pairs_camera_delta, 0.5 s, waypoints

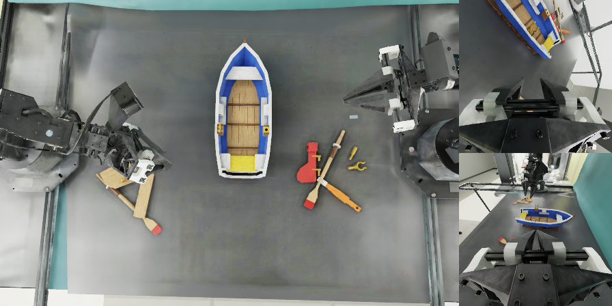R 228 -101 663, -92 17 34, -12 -98 17, 2. L -139 12 734, 71 21 67, 48 55 -68, 40. Camera 816, -3 -18 -98

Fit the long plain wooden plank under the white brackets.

R: position x=+0 y=+0 z=+0 rotation rx=+0.1 ry=-0.1 rz=+0.0 grip=+1 | L: position x=-37 y=+43 z=+3 rotation rx=-12.1 ry=-28.5 rz=-12.0 grip=+1
